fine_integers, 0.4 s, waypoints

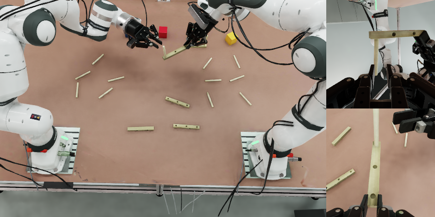R 426 -118 243, -30 54 -79, 87 49 0, 17. L 401 22 279, -62 -78 5, 78 -61 10, 24. Camera -315 0 1169, 40 -1 -91, 2 -100 2
42618,-11806,24260,-12847,-21876,-4411,1698,40106,2197,27867,16471,7001,-16503,2361

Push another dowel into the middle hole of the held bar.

42620,-11805,24261,-12826,-21891,-4420,31,42018,9045,26577,17935,5452,-16343,2413
